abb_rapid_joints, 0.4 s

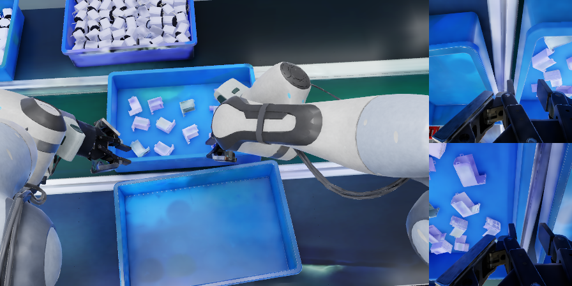R joints 2 20 28 -127 35 154 -92, 500 2 124, 1 46 -89, -100 2 -1, 33. L joints -32 16 33 -131 -62 123 137, 501 216 122, -1 -63 -78, 100 -2 1, 34. Camera 51 31 1081, 44 -4 -90, -8 -100 0
T_ROB_R: MoveAbsJ [1.9,19.7,28.4,-126.5,35.2,153.8,-91.9], vmax, fine, tool0;
T_ROB_R: g_MoveTo 33.4;
T_ROB_L: MoveAbsJ [-32.2,15.7,33.0,-131.2,-61.8,122.8,137.0], vmax, fine, tool0;
T_ROB_L: g_MoveTo 33.6;

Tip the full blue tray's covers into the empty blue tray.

T_ROB_R: MoveAbsJ [2.1,27.1,28.9,-125.6,35.4,160.3,-95.0], vmax, fine, tool0;
T_ROB_R: g_MoveTo 34.0;
T_ROB_L: MoveAbsJ [-29.5,23.8,29.6,-129.4,-69.3,123.8,143.8], vmax, fine, tool0;
